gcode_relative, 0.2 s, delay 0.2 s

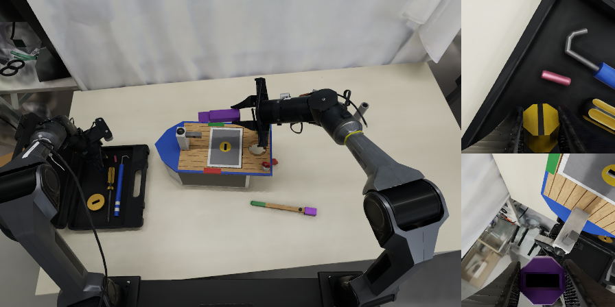R 414 -34 254, 28 82 -50, -86 -2 -51, 32. L 412 401 41, 12 -7 -99, -82 -57 -6, 26. Camera 0 -11 866, 45 0 -90, -3 -100 -1

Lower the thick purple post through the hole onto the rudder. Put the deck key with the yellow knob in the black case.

T1 G91 G1 X0.0 Y0.0 Z0.0 A0.0 B0.0 C0.0 S0.0
T2 G91 G1 X0.0 Y0.0 Z2.6 A0.0 B0.0 C0.0 S36.1
